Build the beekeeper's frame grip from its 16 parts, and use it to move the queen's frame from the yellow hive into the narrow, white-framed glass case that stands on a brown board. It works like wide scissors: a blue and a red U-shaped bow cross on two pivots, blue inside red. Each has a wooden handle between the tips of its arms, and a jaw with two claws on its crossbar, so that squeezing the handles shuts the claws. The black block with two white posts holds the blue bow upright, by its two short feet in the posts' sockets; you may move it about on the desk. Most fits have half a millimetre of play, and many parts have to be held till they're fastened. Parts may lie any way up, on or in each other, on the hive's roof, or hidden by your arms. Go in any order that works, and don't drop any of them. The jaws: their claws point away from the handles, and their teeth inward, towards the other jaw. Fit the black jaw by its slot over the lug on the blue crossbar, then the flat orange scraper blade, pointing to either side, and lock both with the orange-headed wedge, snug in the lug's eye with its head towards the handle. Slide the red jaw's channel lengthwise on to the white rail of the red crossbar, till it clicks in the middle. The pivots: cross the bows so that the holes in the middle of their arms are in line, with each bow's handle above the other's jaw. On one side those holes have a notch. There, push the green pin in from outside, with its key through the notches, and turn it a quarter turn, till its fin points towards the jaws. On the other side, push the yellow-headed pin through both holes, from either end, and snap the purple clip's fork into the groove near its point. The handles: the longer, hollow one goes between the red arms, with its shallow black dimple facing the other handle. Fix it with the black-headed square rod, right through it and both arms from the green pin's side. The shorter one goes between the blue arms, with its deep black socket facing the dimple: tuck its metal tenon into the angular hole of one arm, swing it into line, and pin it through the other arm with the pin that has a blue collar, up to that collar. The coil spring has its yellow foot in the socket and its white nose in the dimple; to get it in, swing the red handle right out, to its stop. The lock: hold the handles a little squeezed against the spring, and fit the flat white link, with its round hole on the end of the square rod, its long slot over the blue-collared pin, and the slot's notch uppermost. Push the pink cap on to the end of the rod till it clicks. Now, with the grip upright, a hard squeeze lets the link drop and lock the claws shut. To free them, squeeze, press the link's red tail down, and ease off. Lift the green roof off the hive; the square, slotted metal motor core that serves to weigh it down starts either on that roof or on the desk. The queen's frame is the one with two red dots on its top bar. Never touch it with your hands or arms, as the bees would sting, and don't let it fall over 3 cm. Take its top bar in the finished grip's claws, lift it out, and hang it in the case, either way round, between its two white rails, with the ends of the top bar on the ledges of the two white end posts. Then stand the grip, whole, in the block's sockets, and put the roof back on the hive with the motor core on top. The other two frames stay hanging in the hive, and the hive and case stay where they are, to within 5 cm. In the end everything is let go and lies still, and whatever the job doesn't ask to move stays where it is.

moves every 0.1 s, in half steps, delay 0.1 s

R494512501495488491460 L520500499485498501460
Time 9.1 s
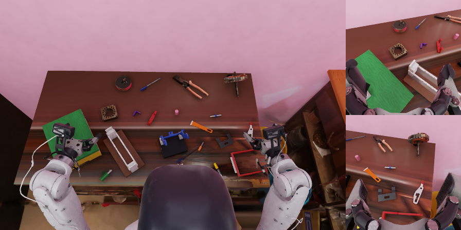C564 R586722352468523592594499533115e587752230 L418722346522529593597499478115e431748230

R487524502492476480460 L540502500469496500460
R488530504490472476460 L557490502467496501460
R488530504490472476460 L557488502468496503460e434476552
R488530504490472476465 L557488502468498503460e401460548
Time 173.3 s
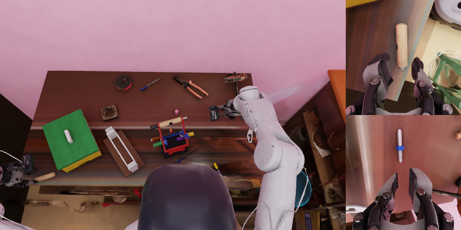C564 R567774386478595520481475595018e582672301 L358770304548586518534501406034e378670252

R493524504 L518518504
R494520501 L513514504e506498515
R494518501 L510514506e507500523
R494518501 L508518494
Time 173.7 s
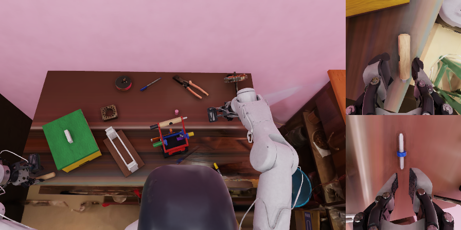C564 R566778386478595520481475595018e581677301 L360773306548586520535503406034e378671253

R494516501 L507518496
R494516501 L509516500
R496512500 L505510502
R496512500 L505510502
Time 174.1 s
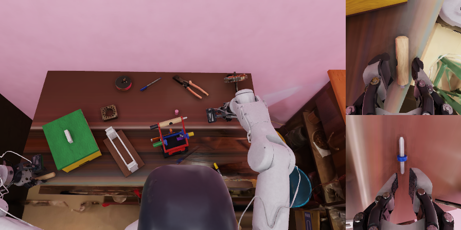C564 R565781387478595520481475595018e580679302 L362776305547586519535502406034e379671254

R496514502 L507512501
R496512500498500501482 L503508501500500500466
R496508497498500501482 L503502501499500498466e505500513
R499504498500500500493 L501500502500500500478e505498511
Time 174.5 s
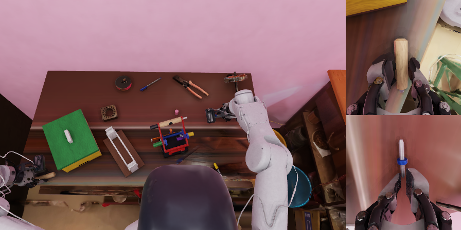C564 R564782387478595520481475595005e579681302 L363777306548586519535502406022e379672256

L498502496498500501479
L499500498500500500479
L500500500500500500479
hold
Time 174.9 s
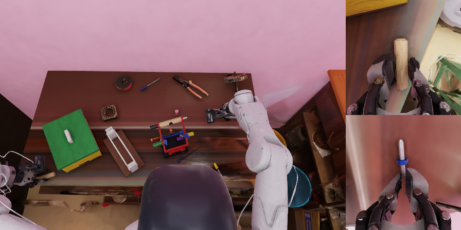C564 R564782387478595520481476595005e580678301 L362777305547586518535501406021e379669255

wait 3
R499476498 L501474502
R498450496 L501448502
R485428483516498505496 L502416504
R472422467531498509496 L502396504
R465436449528496510496 L502400508e511432483
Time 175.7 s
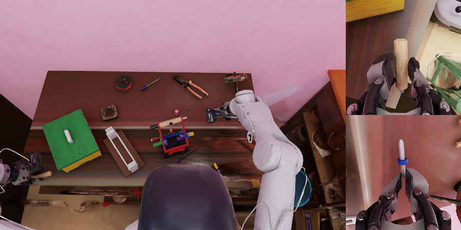C564 R561771383475591532481463591005e585665297 L362761305547586518535501406021e380661251

R465446453525496510496 L502412508e520436503
R471456461524498508496 L500424500
R484470472514498506496e535472473 L500452500
R487472475515498503496e535478473 L500450500
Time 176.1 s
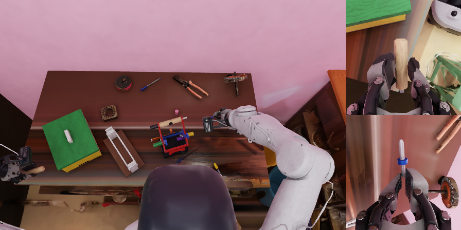C564 R556765376470585542481451585005e593653291 L362748306547586519535502406021e382651250

R480464474523498506496 L501438497e526456516
R469458462524496508496 L501424502e532448519
R483472475514498506496 L498454496
R485474476513498504496 L499454498
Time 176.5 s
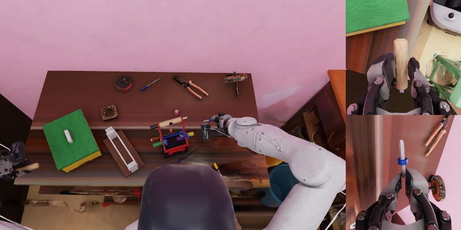C564 R551759371465577553482439577005e599649286 L362737306547586519535502406021e387643251

R484466472522498504496 L504438498
R476462463524498508496 L501424502
R486476473514500506496 L500450500e522476511
R486474473515498503496 L515456503e529470512
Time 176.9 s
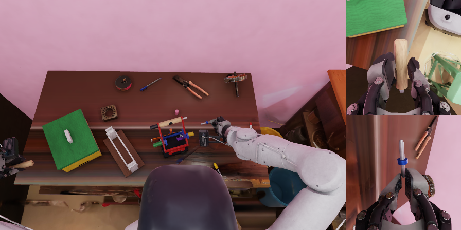C564 R546753366462567563484428568005e602646282 L363725306548586520535502406021e391637251

R480464470523498506496 L530450502498502501490
R475464461524498508496e520498483 L541440506
R477466460523498506496e518500486 L554462508500506500490
R475464461523498506496 L569484512502506499490
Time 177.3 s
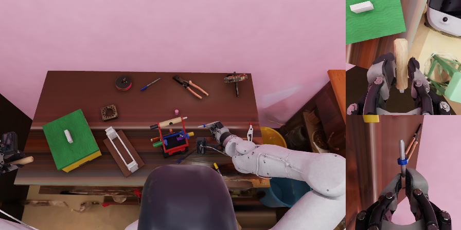C564 R541745360458554573487417553005e604645280 L370716307547586518533502406021e397630252

R474464462524496508496 L578492512501506497490
R485480476515498503496 L553494507e535474511
R487482475514498502496 L551496508500504500490e538476517
R480470470521498505496e508510503 L561504505498504501490
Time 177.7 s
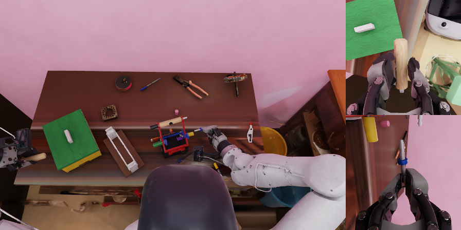C564 R536737354454539580490408538005e605646279 L384715309548586517530502405021e405624252

R475470459523496506496e510518506 L574502509498506501490
R485480474514498506496 L551500508
R493498490 L551500508499506498490e539484518
Re529522492 L563500508499506498490e549482522
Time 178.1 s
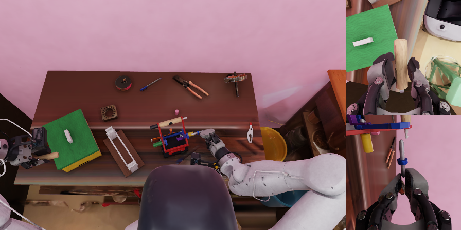C564 R533734349452531582492405531005e606648280 L394714311549586516528503404021e411620253

Re538528487 L574502509498506501490
R505496504 L549504504
R502496504 L552502505500506500490
Re528522488 L564500510e549488517
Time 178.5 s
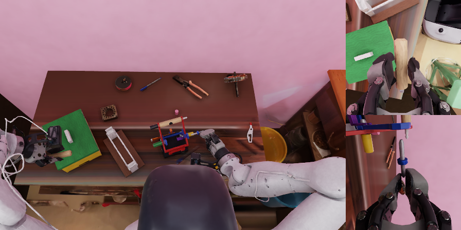C564 R533734349452531582492405531005e611651278 L405715313549586514525502403021e420617256

Re534528487 L578498512499506498490e562486520
R504498503 L548504502497506499490
L549504504500506500490
L564502510500506500490
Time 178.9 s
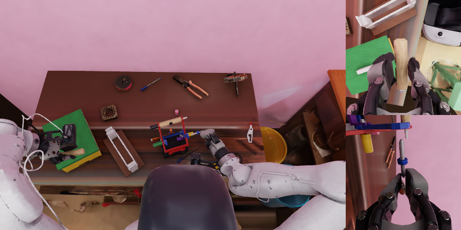C564 R533734349452531582492405531005e615654277 L416715315549586514522503403021e428615258

Re519520493 L577502510500506500490
Re522522491 L550502506e544498511
R502498504 L549502504500506500490e544498511
L561502509
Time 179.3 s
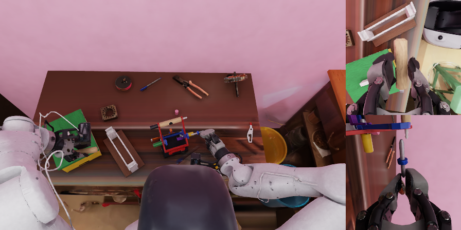C564 R533734349452531582492405531005e617656276 L430714317550586513519504402021e438613259

L574502509497506499490
L548504502498506501490
Re512514494 L549504504
Re512514494 L563502508500504500490
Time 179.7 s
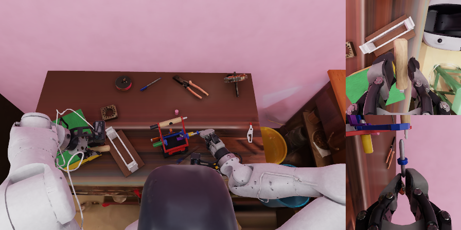C564 R533734349452531582491405531005e617657275 L440715319550586511517503401021e445613260

L577500510498508501490
L547502505498506501490
L547502505500506500490
L563502508
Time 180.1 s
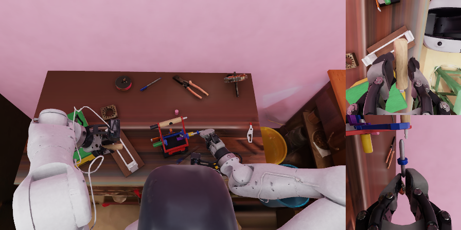C564 R533734349452531582492405531005e618658275 L451714321550586510513503401021e453614260

L577502510500506500490
L547502505498506501490
L547502505498506501490e508498494
Re507508496 L562500511500506500490e510498493
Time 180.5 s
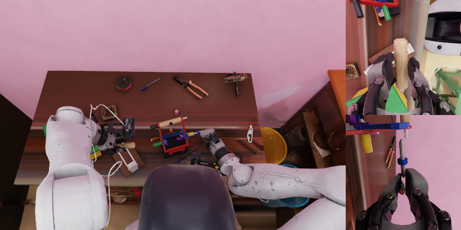C564 R533734349452530582492405530005e619659275 L462715322550586508511503401021e460615260

Re507510496 L578496512502508499490
L549498508
L548500507500504500490e500498496
L562500511500504500490e495498498
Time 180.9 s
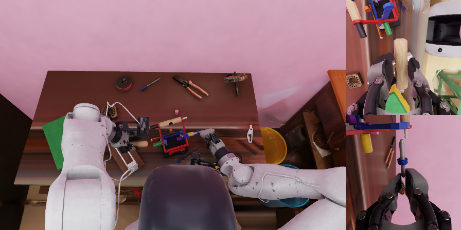C564 R533734349452530582492405530005e619659274 L476715325550586506508503400021e464615259

L579496513501508497490
L551496508502506499490
L548500507501506502490e496500502
L562502511e492500506
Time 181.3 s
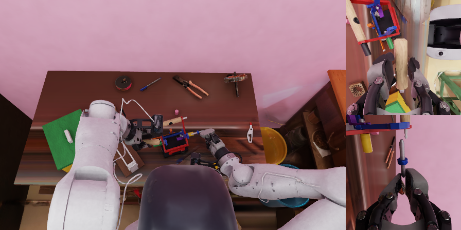C564 R533734349452530582492405530005e619659274 L485715326549587505505503400021e465616259

L581496513501508497490
L552500505499506498490
L548502507500506500490e493504513
L562504511e490506516
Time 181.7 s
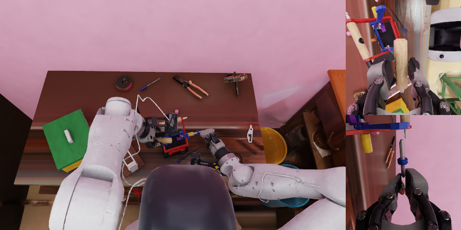C564 R533734349452530582492405530005e619659274 L499715329550587504502504400021e466617261

L581500513499508498490
L553502507499506498490
L544520507500504500490e492512524
L549538508500504500490e485516537
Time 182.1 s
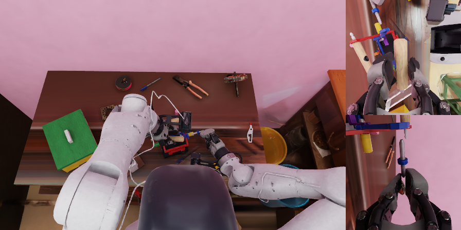C564 R533734349452530582492405530005e619659274 L508716331549587503499504400021e467619264

L559542506498506496490
L537526501
L513530500e472510528
L504534503e455510534
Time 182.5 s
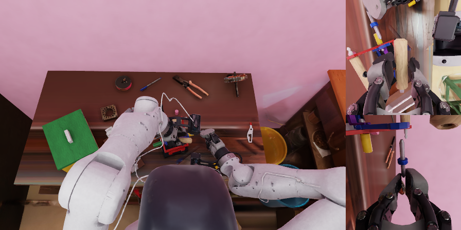C564 R533734349452530582492405530005e619659274 L515724332550587502497504400021e464622270

L507536496
L506530495
L503526496e469512523
L501520497e464510523
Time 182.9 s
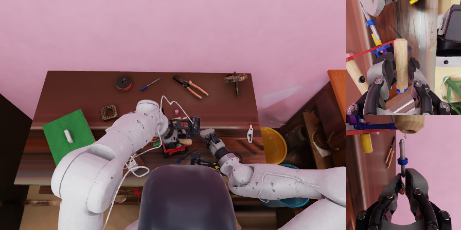C564 R533734349452530582492405530005e619659274 L515730332550587502497504400021e460624274

L504516495
L504516495
L501518497
L501518497e481510516
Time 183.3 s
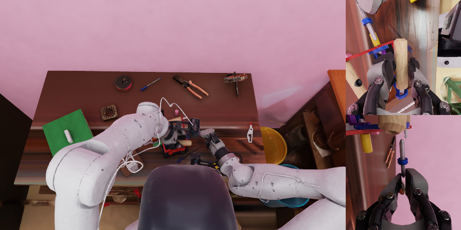C564 R533734349452530582492405530005e619659274 L515732332551586502497504400021e456626277

L503512496e478508514
L504504495
hold
hold
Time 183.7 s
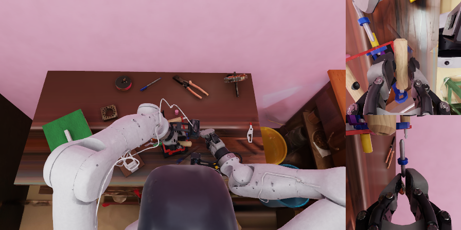C564 R533734349452530582492405530005e619659274 L516733331551586501497504400021e454627278

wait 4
L494500505500496500490
L488500508498492501490
L487500509498492501490
L489498505
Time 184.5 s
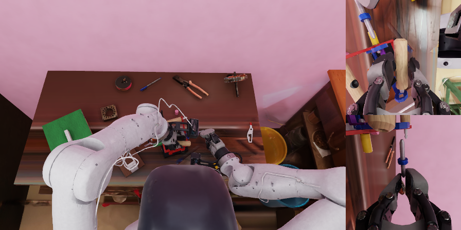C564 R533734349452530582492405530005e619659274 L514734332550586502500503400021e454627278

L493496504
L492498502500496500490e481500503
L492498502e479500504
L496498502506496499490
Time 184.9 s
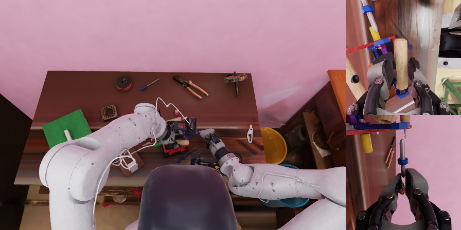C564 R533734349452530582492405530005e619659274 L512733333550586504502503400021e452626278

L499498503515496499490
L497498499495496498490
L495500498470496499490
L494500505493494499490
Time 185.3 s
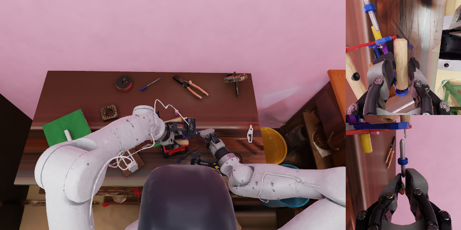C564 R533734349452530582492405530005e619659274 L512733333551586501505498400021e450626278

L496502509523494502490e485482483
L496500497513498503490e483488489
L496500493491500500490
L498498501493500499490
